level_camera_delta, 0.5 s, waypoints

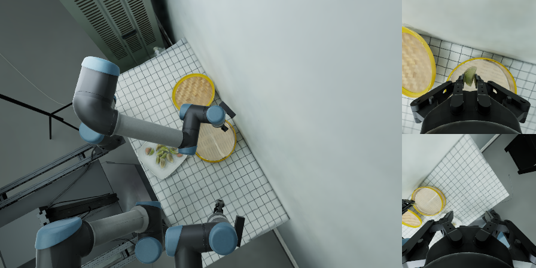R 49 915 -172, -2 100 0, -21 0 -98, 85. L 86 1178 264, 10 99 9, 68 0 -74, 25. Camera 1303, -1 99 17, 100 1 0

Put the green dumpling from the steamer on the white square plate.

R500500500 L308501463500447500475
